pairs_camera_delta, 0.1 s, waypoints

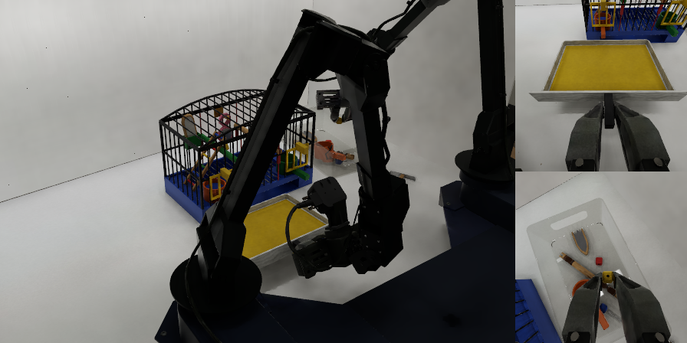R 210 -134 1370, -3 40 92, 100 -3 5, 15. L 80 141 943, -48 15 87, 82 -28 50, 12. Camera 668, 0 -87 -50

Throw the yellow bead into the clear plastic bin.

R: position x=-9 y=+4 z=+17 rotation rx=+0.5 ry=-0.8 rz=+0.3 grip=-15 | L: position x=+7 y=+0 z=+30 rotation rx=-1.5 ry=+5.4 rz=+0.8 grip=-12
